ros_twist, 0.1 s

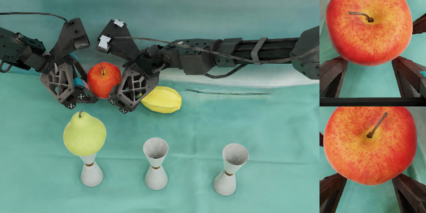R 291 97 40, 23 57 -79, 94 -35 1, 51. L 291 159 44, 21 -58 -78, -92 -39 4, 50. Camera -295 -19 715, 63 2 -78, 4 -100 0

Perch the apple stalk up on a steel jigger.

right_twist: {linear: {x: -0.056, y: -0.168, z: 0.110}, angular: {x: 0.00, y: 0.00, z: 0.00}}
right_gripper: {position: 0.050}
left_twist: {linear: {x: -0.051, y: -0.164, z: 0.112}, angular: {x: 0.00, y: 0.00, z: 0.00}}
left_gripper: {position: 0.050}
